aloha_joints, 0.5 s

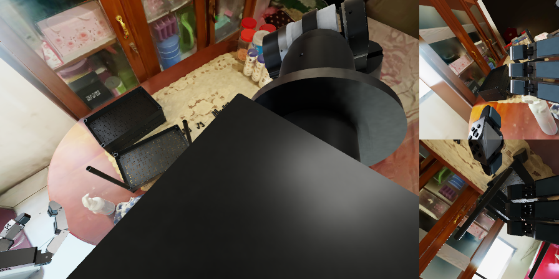R joints 51 -58 -106 -108 42 18 -137, 225 -269 154, 89 -46 0, -46 -89 -2, 37, tips -111 -65 131, -107 -109 131, -81 -126 130, -58 -144 123. L joints -105 -54 -95 84 -81 -124 6, 458 198 265, 79 -61 -10, -61 -79 1, 48, tips -111 63 133, -113 119 134, -88 137 135, -64 155 127. Torso joints 80. Base. Head -52 62. Camera 19 -49 875, 29 -37 -89, -79 -62 0
[-1.840, -0.940, -1.664, 1.474, -1.410, -2.158, 0.111, 0.42, -0.111, 0.063, 0.133, -0.113, 0.119, 0.134, -0.088, 0.137, 0.135, -0.064, 0.155, 0.127, 0.898, -1.013, -1.853, -1.886, 0.734, 0.318, -2.395, 0.33, -0.111, -0.065, 0.131, -0.107, -0.109, 0.131, -0.081, -0.126, 0.130, -0.058, -0.144, 0.123, 0.080, 0.000, 0.000, 0.000, -0.910, 1.083]

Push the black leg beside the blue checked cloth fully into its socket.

[-1.885, -0.955, -1.570, 1.444, -1.407, -2.135, 0.152, 0.41, -0.111, 0.063, 0.133, -0.113, 0.119, 0.134, -0.088, 0.137, 0.135, -0.064, 0.155, 0.127, 0.898, -1.013, -1.853, -1.886, 0.734, 0.318, -2.395, 0.32, -0.111, -0.065, 0.131, -0.106, -0.108, 0.131, -0.081, -0.126, 0.130, -0.058, -0.144, 0.123, 0.080, 0.000, 0.000, 0.001, -0.910, 1.082]
